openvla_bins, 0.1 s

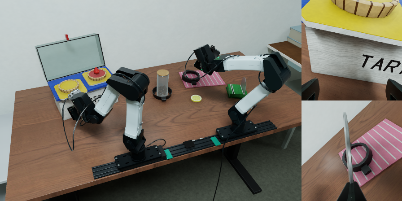R 281 -196 1383, 9 -23 97, 87 50 4, 3. L -349 24 1263, -47 -22 86, 82 -48 32, 68. Camera 922, 0 -79 -61

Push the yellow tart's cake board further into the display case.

147 133 133 117 128 112 0 127 126 129 127 128 128 193
